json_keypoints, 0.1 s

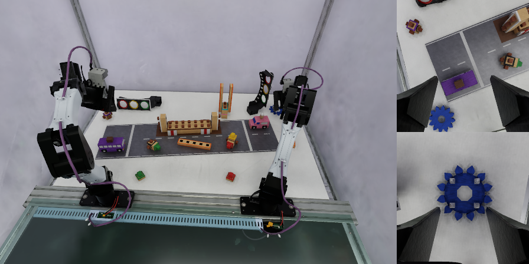R 574 -461 40, 75 13 -65, 16 -99 0, 70. L 288 349 238, 76 -20 -62, -26 -97 -1, 80. Camera -459 -83 819, 72 5 -69, 6 -100 -1
{"right": {"points": [483.5, -475.8, 118.0, 566.3, -416.3, 40.3, 580.9, -505.3, 40.0]}, "left": {"points": [197.1, 372.7, 312.3, 275.3, 300.8, 237.3, 300.8, 397.4, 238.0]}}

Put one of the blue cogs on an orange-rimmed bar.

{"right": {"points": [486.9, -475.3, 110.6, 570.3, -415.9, 33.5, 584.9, -505.2, 33.5]}, "left": {"points": [197.1, 372.6, 312.3, 275.3, 300.7, 237.4, 300.9, 397.4, 238.1]}}
